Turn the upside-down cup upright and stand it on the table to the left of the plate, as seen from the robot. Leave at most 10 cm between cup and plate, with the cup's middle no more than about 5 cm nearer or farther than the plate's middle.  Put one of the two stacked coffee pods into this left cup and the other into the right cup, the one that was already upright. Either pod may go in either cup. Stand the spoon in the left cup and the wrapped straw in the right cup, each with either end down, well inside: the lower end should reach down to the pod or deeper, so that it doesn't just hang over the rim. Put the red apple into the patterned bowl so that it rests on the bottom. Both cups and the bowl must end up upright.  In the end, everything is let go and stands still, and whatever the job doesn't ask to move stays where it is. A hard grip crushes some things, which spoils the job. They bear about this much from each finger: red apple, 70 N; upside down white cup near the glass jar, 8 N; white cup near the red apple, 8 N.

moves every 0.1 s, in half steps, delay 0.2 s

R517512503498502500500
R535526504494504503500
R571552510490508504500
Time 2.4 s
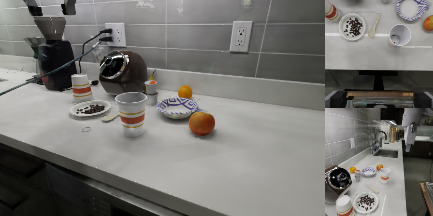C524 R447495350500600499591500459078e400423242

R604578517485510507500
R634600522483510507500
R649612527481510507500
R654616532483510507500
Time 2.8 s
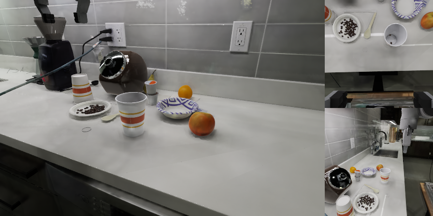C524 R454500350498600498589501455078e402421247

R656616532487510504500
R654614532490508502500
R653612528492506499500
R653612526496504499500
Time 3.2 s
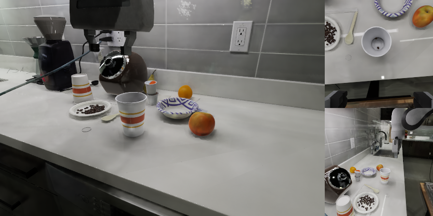C524 R474515353493600494586503449078e414415267

R650612525497504496500
R646610526501504496500
R639608527504506497500
R622596526506506497500
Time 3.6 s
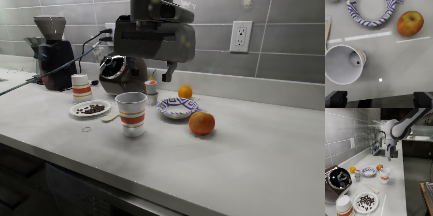C524 R496530355495600493584501446078e427416286

R608586524506504497500
R589570521506502497500
R574558520508502497500
R560546516508502497500
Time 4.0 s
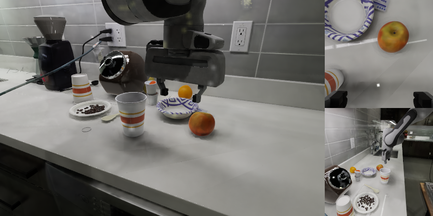C524 R513543358498600495582499443078e439422299

R549540514506502499500
R541534511506500499500
R534530510
R526526510
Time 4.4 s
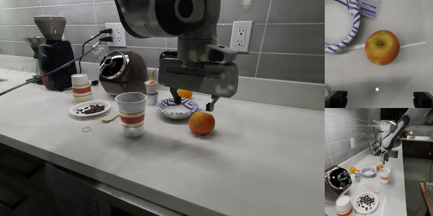C524 R521549359500600498582499443078e445426305

R518520509
R512516508
R507514507
R505512507
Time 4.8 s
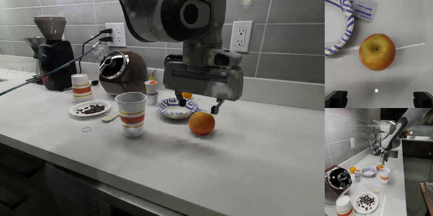C524 R524550359500600498582499443078e447428307

R505512507
R507512505
R507510503
R504506501
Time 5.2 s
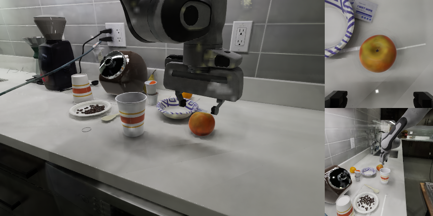C524 R524551360500600499582500443078e447429307

hold
hold
R498496500
hold
